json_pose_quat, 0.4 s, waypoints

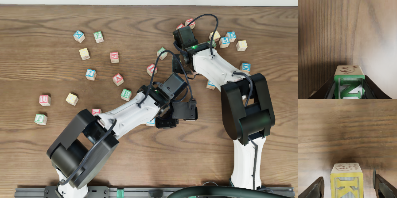R 463 -112 28, 32 -2 -95, -3 -100 1, 52. L 257 -60 52, 2 -35 -94, -100 0 -2, 29. Camera 24 36 911, 33 -2 -94, 0 -100 2
{"right": {"position": [0.463, -0.112, 0.028], "rotation": [0.009, 0.987, -0.014, 0.161], "gripper": 0.052}, "left": {"position": [0.257, -0.060, 0.052], "rotation": [0.121, 0.695, -0.696, 0.133], "gripper": 0.029}}

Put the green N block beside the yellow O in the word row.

{"right": {"position": [0.463, -0.110, 0.028], "rotation": [0.007, 0.987, -0.012, 0.162]}, "left": {"position": [0.256, -0.051, 0.035], "rotation": [0.120, 0.698, -0.697, 0.111], "gripper": 0.023}}
